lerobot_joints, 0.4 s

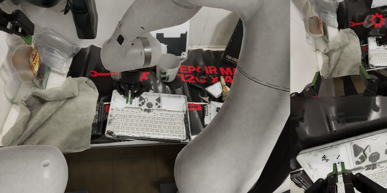R joints 8 17 13 -139 3 147 35, 415 -34 31, -17 4 -98, -26 -97 0, 12. L joints 4 -62 5 -162 1 125 10, 345 269 371, 43 -1 -90, -2 -100 0, 87. Camera -125 -5 694, 64 -11 -76, -10 -99 6
{"right_j1.pos": 8.2, "right_j2.pos": 16.8, "right_j3.pos": 13.3, "right_j4.pos": -138.5, "right_j5.pos": 3.4, "right_j6.pos": 146.6, "right_j7.pos": 34.6, "right_grip.pos": 14, "left_j1.pos": 4.3, "left_j2.pos": -61.7, "left_j3.pos": 5.4, "left_j4.pos": -161.6, "left_j5.pos": 1.5, "left_j6.pos": 125.3, "left_j7.pos": 9.9, "left_grip.pos": 100}

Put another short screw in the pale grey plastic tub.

{"right_j1.pos": 8.2, "right_j2.pos": 17.2, "right_j3.pos": 13.3, "right_j4.pos": -138.3, "right_j5.pos": 3.2, "right_j6.pos": 146.8, "right_j7.pos": 34.6, "right_grip.pos": 0, "left_j1.pos": 4.3, "left_j2.pos": -61.7, "left_j3.pos": 5.4, "left_j4.pos": -161.6, "left_j5.pos": 1.5, "left_j6.pos": 125.3, "left_j7.pos": 9.9, "left_grip.pos": 100}
